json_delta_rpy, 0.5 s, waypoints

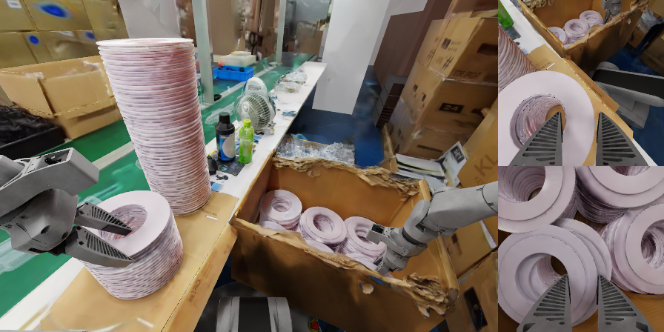R 265 -457 -205, 8 2 -100, 78 -62 5, 51. L 114 269 178, 21 -36 -91, -89 -46 -2, 65. Base. Camera -113 25 543, 81 -1 -59, 0 -100 2

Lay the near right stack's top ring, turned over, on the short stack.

{"right": {"position": {"x": 2.0, "y": -2.0, "z": 0.0}, "rotation": {"roll": 0.2, "pitch": 0.3, "yaw": 0.4}, "grip": 0.33}, "left": {"position": {"x": -0.6, "y": 0.2, "z": -0.1}, "rotation": {"roll": 0.1, "pitch": 0.0, "yaw": 0.2}, "grip": 0.55}, "base": {"forward": -0.1, "left": 0.0, "turn_left": 0.0}}
